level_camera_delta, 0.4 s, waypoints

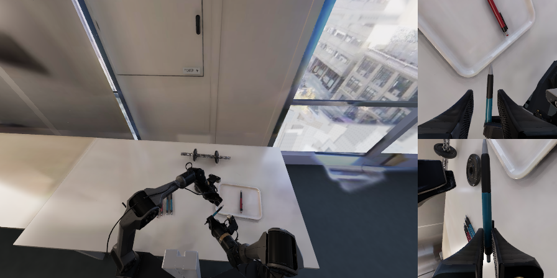R 15 872 287, -46 50 73, 36 86 -36, 9. L 42 830 363, 44 88 -21, 64 -46 -61, 30. Camera 952, 1 71 71, 100 -1 0

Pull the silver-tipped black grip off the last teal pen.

R498495501501500502491 L502499498499500499501
